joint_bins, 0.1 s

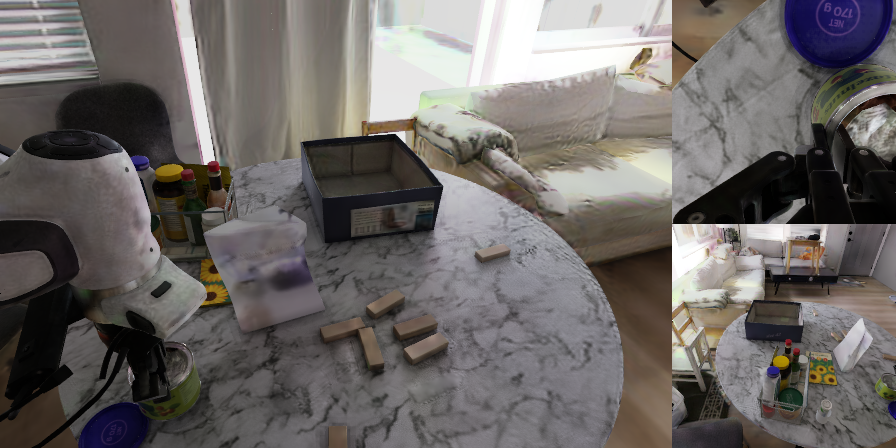R joints -7 0 -13 -156 2 156 11, 374 -144 83, -1 1 -100, 57 82 0, 9. Camera 242 -517 571, 67 48 -57, 59 -81 1

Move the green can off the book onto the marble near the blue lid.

125 132 125 133 131 126 117 1
